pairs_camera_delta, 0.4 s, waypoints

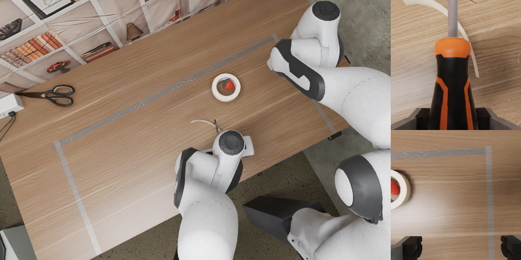R 336 -246 980, 2 20 98, 90 -43 7, 76. L 100 89 1016, 2 20 98, 98 -19 2, 38. Camera 1110, 0 -21 -98

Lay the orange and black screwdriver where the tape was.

R: position x=+0 y=+10 z=-5 rotation rx=-0.5 ry=-1.4 rz=-1.3 grip=+2 | L: position x=+50 y=+1 z=+53 rotation rx=-1.0 ry=-4.2 rz=-15.9 grip=-38
